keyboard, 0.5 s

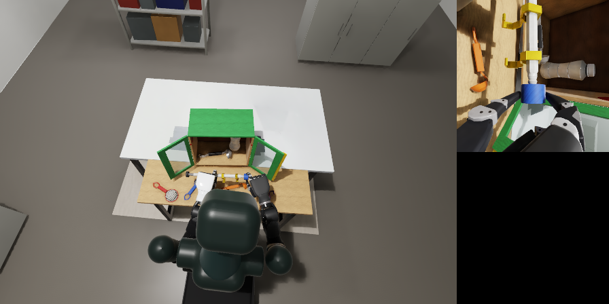R 119 1082 463, -35 58 74, -4 -80 60, 30, tips 21 68 204, 17 119 202, 3 69 135, -20 76 137, -43 84 138. L -36 1106 482, 45 55 70, 0 -79 61, 15, tips 7 93 183, 9 131 179, 20 97 133, 42 104 129, 65 111 125. Camera 1277, 2 87 49, 100 -2 0

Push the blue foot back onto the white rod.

R> a10 f2 w2 x30 L> a1 x15
